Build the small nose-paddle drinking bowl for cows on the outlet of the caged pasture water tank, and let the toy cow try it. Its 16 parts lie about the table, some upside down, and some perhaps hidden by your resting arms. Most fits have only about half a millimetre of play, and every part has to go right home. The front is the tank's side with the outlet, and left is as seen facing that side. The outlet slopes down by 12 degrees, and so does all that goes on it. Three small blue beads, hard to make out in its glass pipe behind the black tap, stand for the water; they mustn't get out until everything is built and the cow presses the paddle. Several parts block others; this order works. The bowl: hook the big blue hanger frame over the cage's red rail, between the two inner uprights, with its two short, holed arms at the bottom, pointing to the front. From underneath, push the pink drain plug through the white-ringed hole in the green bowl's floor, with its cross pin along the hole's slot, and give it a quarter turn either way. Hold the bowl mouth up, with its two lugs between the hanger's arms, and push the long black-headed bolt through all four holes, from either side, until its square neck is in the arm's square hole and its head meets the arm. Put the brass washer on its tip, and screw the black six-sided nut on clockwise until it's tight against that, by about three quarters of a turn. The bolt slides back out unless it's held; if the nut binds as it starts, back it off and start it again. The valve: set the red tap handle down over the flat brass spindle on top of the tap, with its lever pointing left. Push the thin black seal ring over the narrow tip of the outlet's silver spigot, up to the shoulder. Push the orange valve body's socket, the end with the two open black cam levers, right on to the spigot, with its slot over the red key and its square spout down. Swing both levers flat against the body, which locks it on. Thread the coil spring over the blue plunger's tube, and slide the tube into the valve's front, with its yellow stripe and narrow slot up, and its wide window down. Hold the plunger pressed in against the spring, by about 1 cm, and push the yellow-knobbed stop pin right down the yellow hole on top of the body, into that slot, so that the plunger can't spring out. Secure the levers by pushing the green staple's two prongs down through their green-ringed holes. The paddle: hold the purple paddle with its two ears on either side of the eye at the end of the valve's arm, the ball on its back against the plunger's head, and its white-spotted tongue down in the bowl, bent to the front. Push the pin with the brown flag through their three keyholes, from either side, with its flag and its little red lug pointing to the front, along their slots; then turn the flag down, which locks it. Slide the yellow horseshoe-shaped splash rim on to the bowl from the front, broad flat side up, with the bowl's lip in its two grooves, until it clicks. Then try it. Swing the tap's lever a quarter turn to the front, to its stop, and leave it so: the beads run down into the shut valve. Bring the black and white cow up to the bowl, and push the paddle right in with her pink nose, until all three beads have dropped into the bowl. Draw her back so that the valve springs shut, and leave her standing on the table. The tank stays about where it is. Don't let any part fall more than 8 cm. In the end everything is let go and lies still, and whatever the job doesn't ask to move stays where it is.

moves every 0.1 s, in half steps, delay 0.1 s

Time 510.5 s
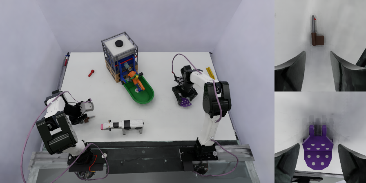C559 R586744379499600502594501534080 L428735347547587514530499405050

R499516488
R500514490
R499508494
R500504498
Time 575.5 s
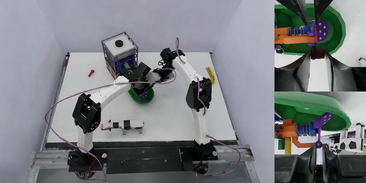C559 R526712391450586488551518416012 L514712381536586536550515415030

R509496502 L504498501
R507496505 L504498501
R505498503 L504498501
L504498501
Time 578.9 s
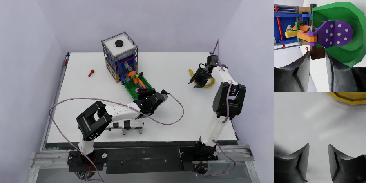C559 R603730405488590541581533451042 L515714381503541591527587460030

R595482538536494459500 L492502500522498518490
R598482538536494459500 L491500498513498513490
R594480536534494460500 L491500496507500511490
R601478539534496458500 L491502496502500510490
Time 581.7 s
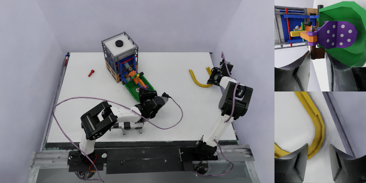C559 R642737416528570566592500461042 L516714382502532595523592468030

L489502494500498508490
L489502494500498508490
L489502494500498508490
L489502494500498508490
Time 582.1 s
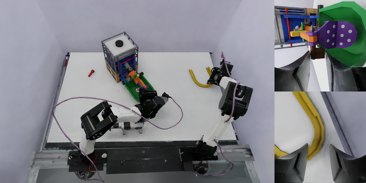C559 R642737416529569566592499461043 L516714382502532595523592469030

L494502499499500504490
L501500504500500500490
L501500504500500500514
L500500502500500500513
L498500502498500502512
L469512501495490515500
L434538500490482531500
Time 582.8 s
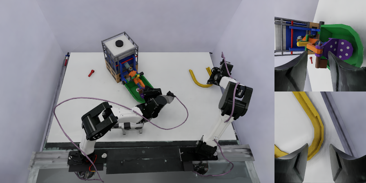C559 R642737416529569566592499461043 L526708383516526595535589470042

L422548499488480538500
L425550496488480538500
L429546483488482538500
L436538471489484535500
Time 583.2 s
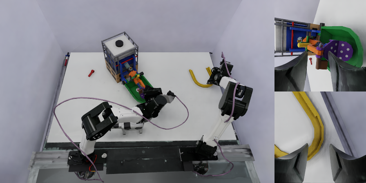C559 R642737416529569566592499461043 L524709383513527595533590470042

L452528468490488529500
L462514467493490522500
L468504466494492518500
L469502462493494516500
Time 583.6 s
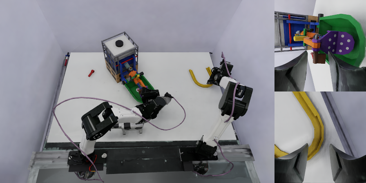C559 R642737416528569566592499461043 L521712381508530595528591469042

L469498462493494516500
L469496464493494516500
L469496464495494515500
L469500470496494517500
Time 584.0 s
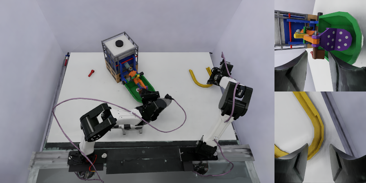C559 R642737416528570566592499461043 L521711378509530595529591469042

L468502474496494517500
L469504480496492517500
L469504482495492515500
L469504482495494515500
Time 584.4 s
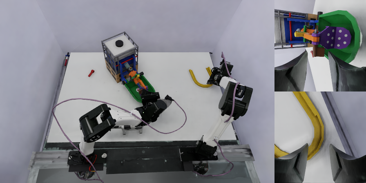C559 R642737416528570566592500461043 L520711377508530595528591469042

L472504484495494515500
L474504485495496515500
L479506488495496515500
L484510491495498513500
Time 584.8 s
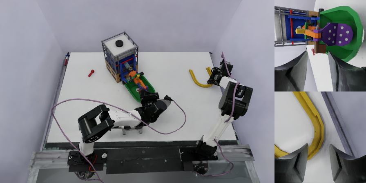C559 R642737416528570566592500461043 L518710376506530595527591470042

L489512494494498511500
L493510497495500507500
L496506499
hold
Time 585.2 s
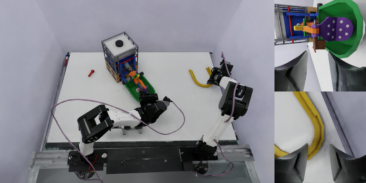C559 R642737416528570566592500461043 L517711375503533595522592468042

hold
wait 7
L502498502
L504502507497500497486
L505508513493500495486
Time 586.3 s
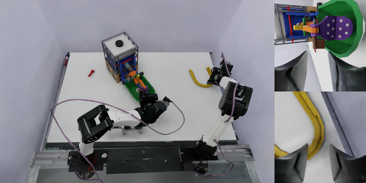C559 R642737416528570566592500461043 L516711375503533594522592467038

L509510514490500494475
L512512516489500494484
L512512518489500494476
L512518518487500495486
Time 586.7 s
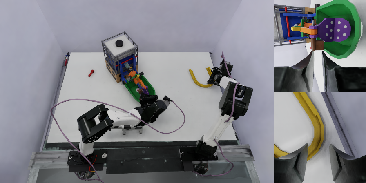C559 R642737416528570566592500461043 L518711376505536593526590464007

L506522519489500498494
L501524522490500502500
L498528521493500504500
L498530521495500503500
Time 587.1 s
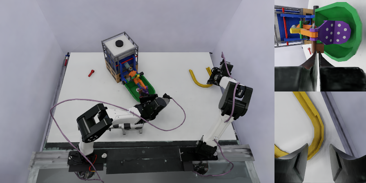C559 R642737416528570566592500461043 L517712378506538592529588462000

L500530518495500505500
L502532516497500505500
L502534516497500505500
L502534516497502507500
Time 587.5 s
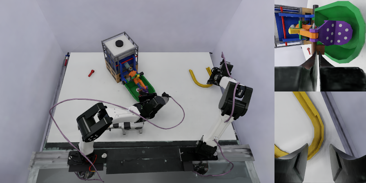C559 R642737416528570566592500461043 L517713379506539592530587461000

L501532514497502507500
L500532510495502507500
L507528496495502507500
L515524486496502509500
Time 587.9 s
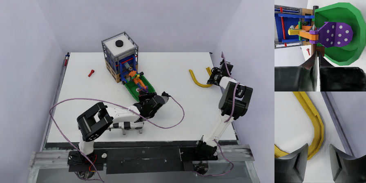C559 R642737416528570566592500461043 L517713380506539592530587461000

L520514479496502509500
L519504475496500509500
L519484475497500507500
L514466480499496506500
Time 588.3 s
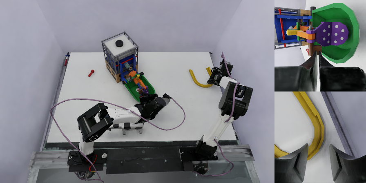C559 R642737416528570566592500461043 L519713377508540591528587459000

L506470490499496506500
L501476496501494504500
L498486498501496504500
L498488498503496503500
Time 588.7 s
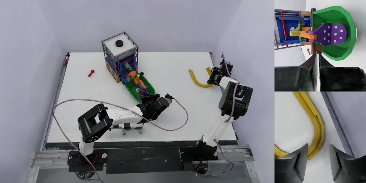C559 R642737416528570566592500461043 L520711375507542591527587458000

L500486500
L500486500
L502486500
L502490500
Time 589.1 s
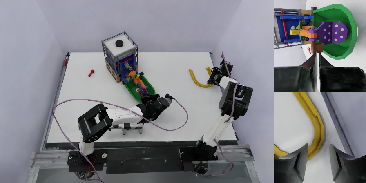C559 R642737416528570566592500461043 L520710375506541591527587459000

L500494500
hold
hold
hold
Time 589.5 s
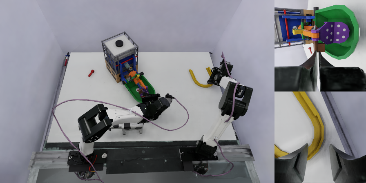C559 R642737416528570566592500461043 L520709375505540592527588460000

hold
L496510509
L491520516500498500500
L488528521
L488536521
L486540521
L486546520
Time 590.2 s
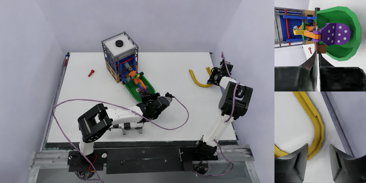C559 R642737416528570566592500461043 L519709377505538592529588462000

L489546517497502505500
L493546514495504505500
L493548514495504505500
L493550514493504506500
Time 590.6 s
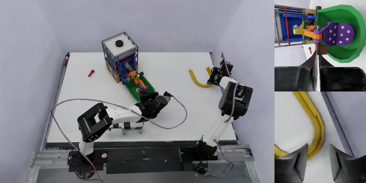C559 R642737416528570566592500461043 L518710378504537593530588463000

L493554516493504506500
L491554516493504508500
L495554513493506508500
L496550509493506508500
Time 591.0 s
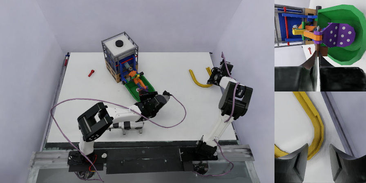C559 R642737416528570566592500461043 L517711380504537593531588463000

L497546507493506506500
L499544504493504506500
L497544505493504506500
L497544505493504508500
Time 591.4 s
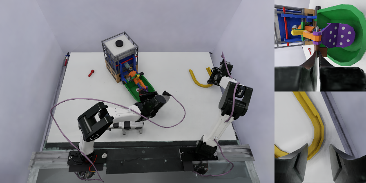C559 R642737416528570566592500461043 L517712380505538593530588463000

L497540505493504508500
L498526502497502505500
L500508502
L502496500
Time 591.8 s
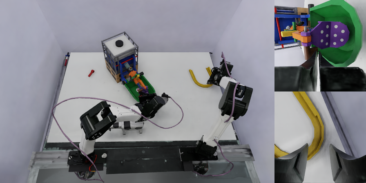C559 R642737416528570566592500461043 L516718381504541591526588460000

L502494500
L500496500
hold
hold
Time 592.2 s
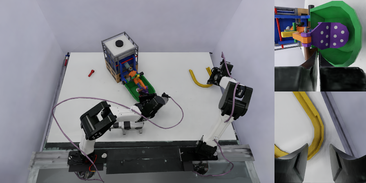C559 R642737416528570566592500461043 L517717381505540592527588460000

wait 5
L498498500
L497500503
L497500503
L495502505
L495502505
L497502505
L505498493
L513494483500502498500
L517490476
L517488474
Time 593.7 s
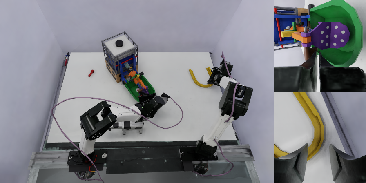C559 R642737416528570566592500461043 L517718381505540591527588460000

L516472472
L513456475
L510438479
L510424481503496495500
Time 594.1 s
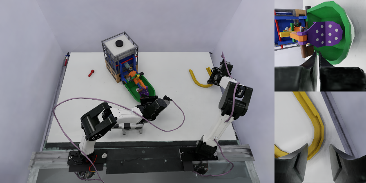C559 R642737416528570566592500461043 L519717377506542591524588458000

L505432487503496495500
L502448489503496495500
L498466492
L498476492
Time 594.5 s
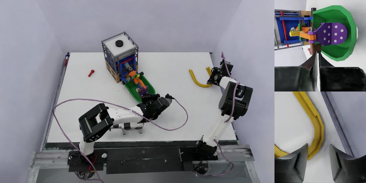C559 R642737416528570566592500461043 L520712376506542591525587458000

L501474494
L501472496503498495500
L503474495503498495500
L502478498503498495500
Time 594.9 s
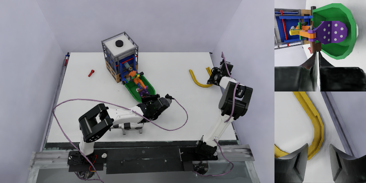C559 R642737416528570566592500461043 L520710375505541591525588459000

L502486500
hold
hold
L500504500
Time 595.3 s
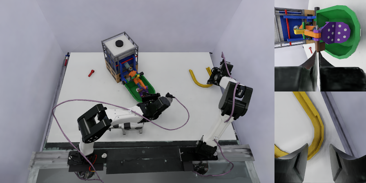C559 R642737416528570566592500461043 L520708375505540591527588460000

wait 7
R504512509
R506522517
R507526521
R507528521
R508520519
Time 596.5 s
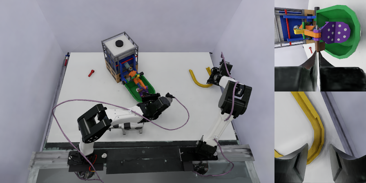C559 R643741418528571565592499461043 L520708375505540591527588460000

R509512521
R508506517
R507508515
R509510512
